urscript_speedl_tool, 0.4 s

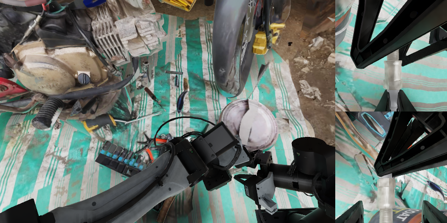R 211 512 32, -73 66 19, -26 -52 81, 57. L 166 515 20, 60 78 -18, 24 -39 -89, 10. Camera 715, 1 92 39, 100 -1 0

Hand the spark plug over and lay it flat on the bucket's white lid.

speedl(in_tool([0.000, 0.000, -0.001, 0.00, 0.00, 0.00]), a=5) # right
rq_move(104) # right
speedl(in_tool([-0.001, 0.000, 0.002, 0.00, -0.01, 0.00]), a=5) # left
rq_move(255) # left
